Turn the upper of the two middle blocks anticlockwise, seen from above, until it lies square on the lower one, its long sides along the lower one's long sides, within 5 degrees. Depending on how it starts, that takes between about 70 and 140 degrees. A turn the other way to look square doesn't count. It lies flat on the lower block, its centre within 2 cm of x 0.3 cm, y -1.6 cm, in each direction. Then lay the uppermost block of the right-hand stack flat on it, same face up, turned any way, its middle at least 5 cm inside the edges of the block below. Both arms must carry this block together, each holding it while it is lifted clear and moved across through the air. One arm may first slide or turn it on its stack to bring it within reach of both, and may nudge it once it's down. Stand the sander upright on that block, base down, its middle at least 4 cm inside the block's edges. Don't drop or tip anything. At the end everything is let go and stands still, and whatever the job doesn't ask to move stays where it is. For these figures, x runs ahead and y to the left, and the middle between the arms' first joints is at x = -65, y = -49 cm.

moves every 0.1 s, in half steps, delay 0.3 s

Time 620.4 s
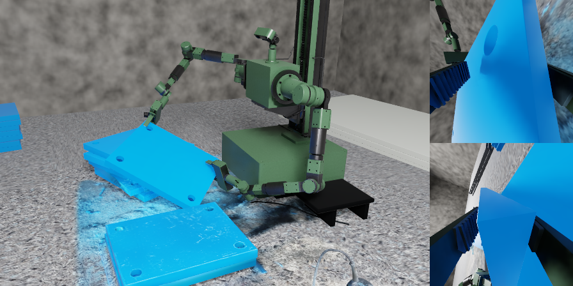C520 R400666755464547420477579557050e455579873 L492712722446507584527596509090e604689623

R497510503 L502490501
R497510503495500496490 L503488499499500504500
R496510505496500494490 L503484499
R499508504 L503488499
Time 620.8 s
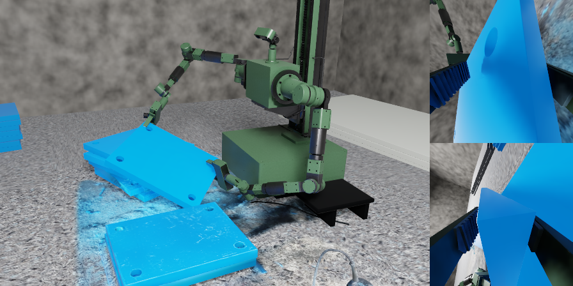C520 R399667756465545418477581554049e455581873 L492712722446507584526596509090e605689623

R499506504498502495490 L502488501
R497508503 L503486499499502502500
R497508503 L503488499
R499510504498502495490 L503488499
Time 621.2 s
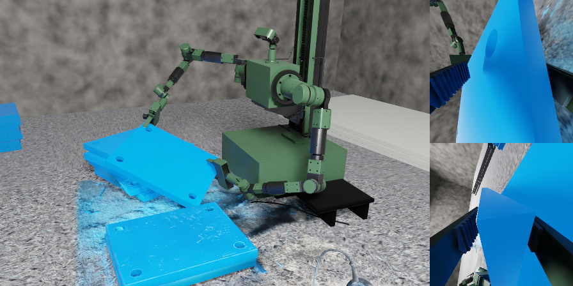C520 R399668756466544417478582553049e455582873 L493710722446507584525596508090e605689621

R499508504496502494490 L503486499499500504500
R499508504496500494490 L501488498
R499510504498500495490 L501488498
R499510502498502495490 L503486499499502502500
